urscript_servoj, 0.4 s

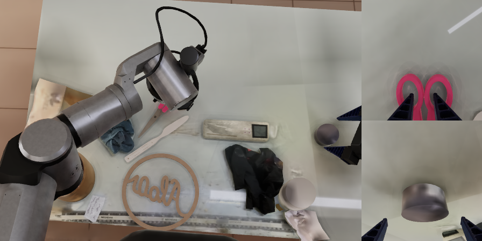R joints -36 -65 23 -60 -102 73 9, 422 -376 44, 19 42 -89, -92 40 0, 81. L joints -82 19 -70 -49 67 69 72, 506 22 14, 25 -4 -97, -56 -82 -11, 24. Camera 134 -23 1035, 29 2 -96, 6 -100 0
servoj([-0.6253, -1.1406, 0.4088, -1.0442, -1.7739, 1.2825, 0.1612]) # right
rq_move(55) # right
servoj([-1.4259, 0.3276, -1.2285, -0.8570, 1.1638, 1.2079, 1.2635]) # left
rq_move(196) # left

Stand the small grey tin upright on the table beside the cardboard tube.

servoj([-0.6441, -1.0840, 0.4375, -1.0010, -1.7415, 1.2491, 0.1487]) # right
rq_move(53) # right
servoj([-1.4459, 0.4353, -1.2133, -1.0642, 1.1728, 1.2845, 1.1721]) # left
rq_move(195) # left
